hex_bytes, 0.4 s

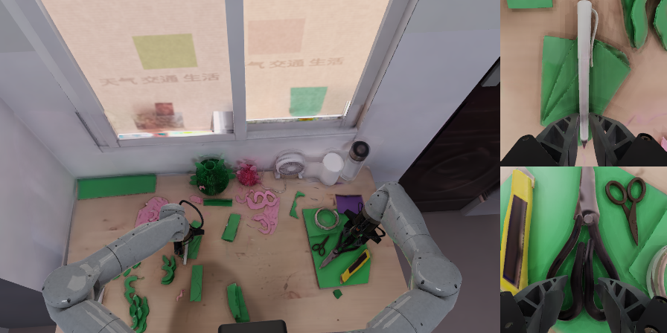R 364 1224 398, -26 94 -22, -66 0 76, 35. L -233 1223 408, 0 98 18, -100 0 1, 9. Camera 1246, 0 87 50, 100 0 0

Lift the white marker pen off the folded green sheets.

8B27F16338008008008A17AA80F5B18038097FCFFF
